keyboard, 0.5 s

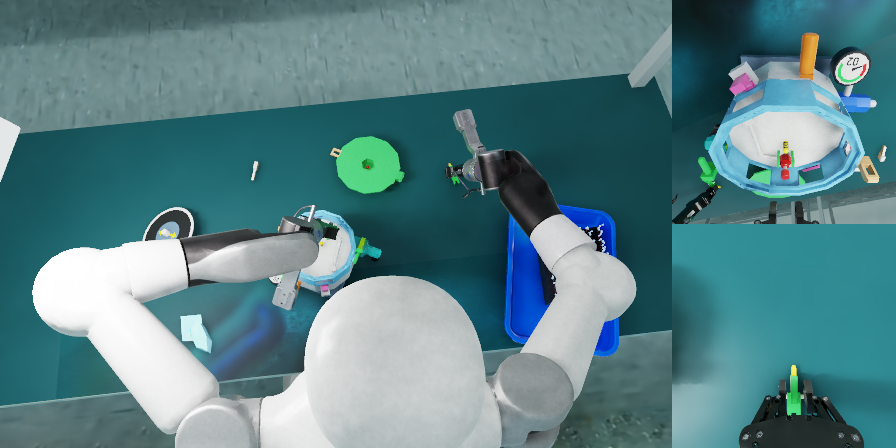R 306 1236 634, -12 88 47, 97 0 24, 20. L -42 1061 407, 17 87 46, -93 0 36, 21. Camera 1260, -1 93 36, 100 1 0

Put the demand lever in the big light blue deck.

R> a1 f8 w4 x20
